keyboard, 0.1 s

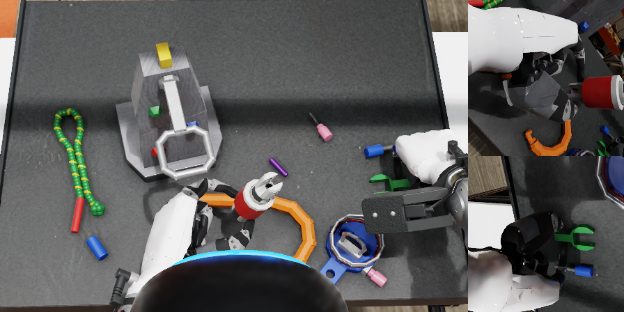R 259 857 354, -10 99 -2, -12 1 99, 14, tips 5 85 181, -5 118 177, -14 82 116, -32 84 115, -51 89 116. L 34 750 275, 87 22 44, 42 10 -90, 28, tips -3 -77 183, -12 -122 179, -21 -81 116, -38 -83 114, -56 -87 113. Camera 861, 3 91 42, 100 -3 0

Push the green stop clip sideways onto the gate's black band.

R> s1 x14 thumb 0 2 -1 index 0 -2 -1 L> x28
